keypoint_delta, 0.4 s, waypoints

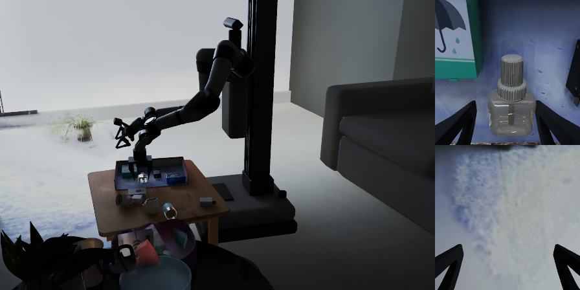R -538 783 2187, -77 64 -4, -22 -22 95, 89. L -340 798 1764, 0 100 0, 98 0 19, 58. Base. Camera 820, 0 34 94, 100 0 0

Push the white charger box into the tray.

R500500500499499504501501496 L498444463525503506464499497 B500500500
